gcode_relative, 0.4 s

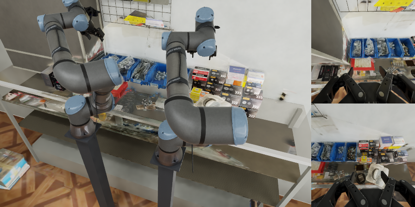R 371 -329 423, 49 1 -87, 2 -100 0, 87. L 384 333 421, 49 -2 -87, 0 -100 2, 88. Camera -696 -447 978, 72 26 -65, 34 -94 0

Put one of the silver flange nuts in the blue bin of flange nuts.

T1 G91 G1 X-10.5 Y54.5 Z-50.4 A0.1 B4.5 C-0.1 S87.2
